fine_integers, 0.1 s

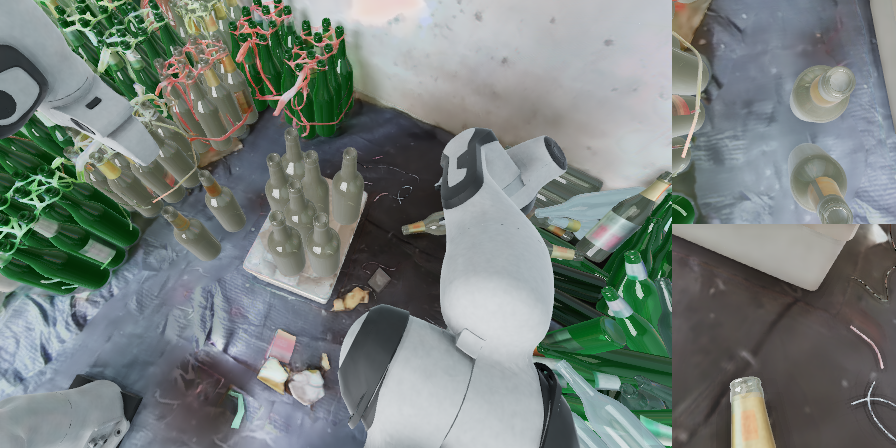R 708 -371 169, 0 43 -90, 93 32 15, 78. L 492 249 405, 0 1 -100, -20 -98 0, 51. Camera 269 -223 866, 39 12 -91, 30 -95 0
70792,-37069,16885,-16118,-23441,-5230,7774,49199,24881,40510,-31200,3215,79,5137

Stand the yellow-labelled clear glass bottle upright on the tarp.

72867,-40725,14211,-16119,-25567,-2361,7785,49213,24895,40501,-31200,3216,80,5204
